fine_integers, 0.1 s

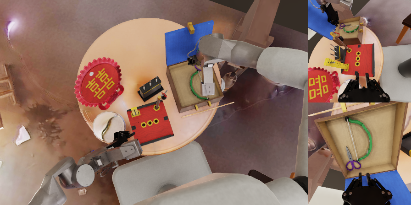R 473 -277 125, 21 -2 -98, 28 96 4, 13. L 266 57 209, 23 -68 -70, -96 -5 -27, 18. Camera 141 28 1176, 22 -8 -97, -35 -94 0
47343,-27735,12471,4199,29030,120,1343,26633,5710,20946,18090,-19106,10050,1765

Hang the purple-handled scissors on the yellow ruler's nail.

47756,-28206,12072,3888,28875,-95,1219,26654,5708,20959,18085,-19105,10047,1771
